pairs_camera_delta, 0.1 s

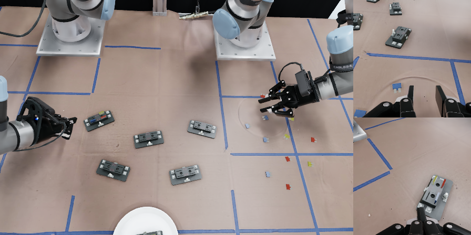R -337 10 827, 37 -18 91, 83 51 -24, 0. L 303 -42 890, -83 27 49, -3 -90 43, 32. Camera 798, 6 -50 -86

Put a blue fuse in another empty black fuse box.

R: rotation rx=-0.1 ry=+0.0 rz=+0.0 grip=+1 | L: position x=+43 y=+28 z=+31 rotation rx=-4.6 ry=-13.4 rz=-9.8 grip=-1
